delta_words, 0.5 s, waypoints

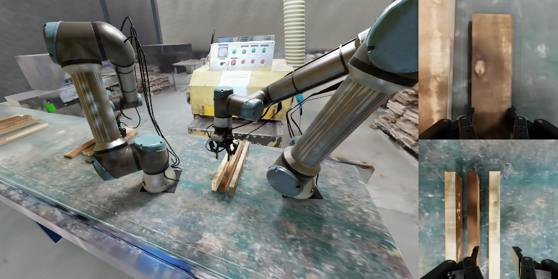R 48 483 640, 0 100 0, -93 0 36, 50. L -608 554 952, 0 100 -1, 94 0 -34, 49. Camera 571, -2 51 86, 100 4 0

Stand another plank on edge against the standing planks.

R open 1 L tipaway 0 close 40
